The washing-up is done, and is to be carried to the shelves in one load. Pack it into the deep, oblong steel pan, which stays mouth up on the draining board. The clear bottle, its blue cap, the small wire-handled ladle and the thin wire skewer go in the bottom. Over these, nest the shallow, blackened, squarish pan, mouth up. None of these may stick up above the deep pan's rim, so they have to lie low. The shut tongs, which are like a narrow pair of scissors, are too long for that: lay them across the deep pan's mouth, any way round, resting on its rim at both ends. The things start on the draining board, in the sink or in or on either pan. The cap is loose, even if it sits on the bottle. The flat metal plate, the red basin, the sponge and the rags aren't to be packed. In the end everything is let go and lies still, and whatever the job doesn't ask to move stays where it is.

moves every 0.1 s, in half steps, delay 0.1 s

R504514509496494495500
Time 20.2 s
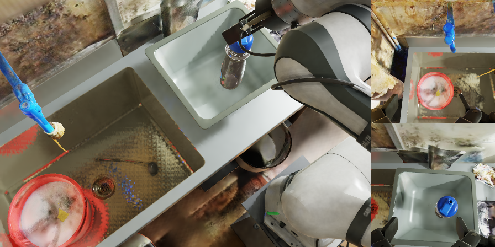C570 R526647357474589536580500559089e605592232 L395640260469586540579500561089e504595153

R509530520489488491500
R516556540482480484500
R517566553477474479500
R517568553476474478500
R516560550477476479500
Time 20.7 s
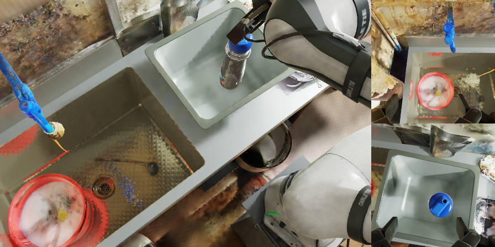C570 R530659364481596520570499571089e600581244 L395640260469586540579500561089e504595153

R512540533485482486500
R508526521491490492500
R503508507498496496500
hold
hold
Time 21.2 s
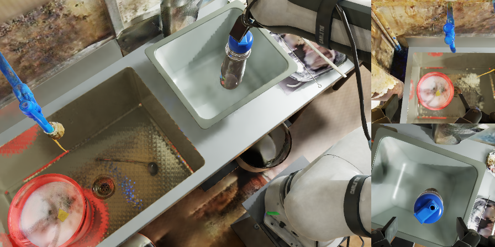C570 R533667370489599509562500579089e592572260 L395640260469586540579500561089e504595153

hold
hold
R496522502500500500494
R493546503500500500494
R491558506500500500494
R493552508
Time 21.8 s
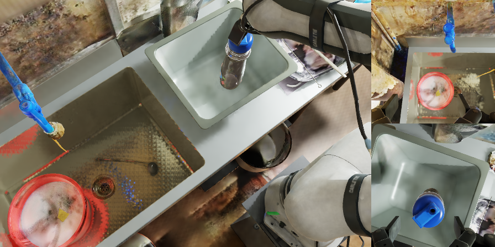C570 R532675371490599509562500579083e591571263 L395640260469586540579500561089e504595153

R496536507
R496532502
R497516501
R499504502
R501498503499498502488
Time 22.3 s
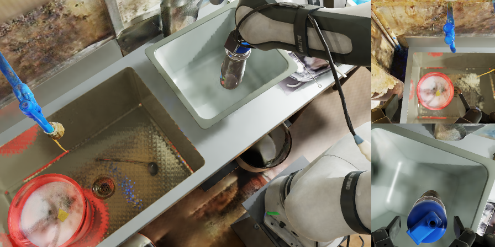C570 R531681371490599509562499579082e588570267 L395640260469586540579500561089e504595153

R500500500499498502488
R498500499499500502479
R498500499500500500488
R500500500500500500460
R500500500500500500460
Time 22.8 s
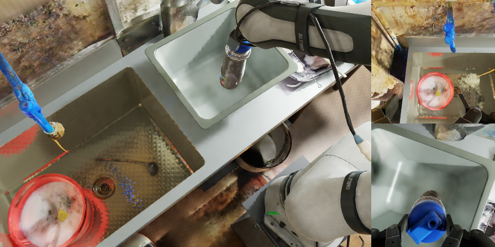C570 R531681371489599508561500579060e588570267 L395640260469586540579500561089e504595153

R500502500500500500460
R500502500500500500460
hold
hold
R497478501
R497454501
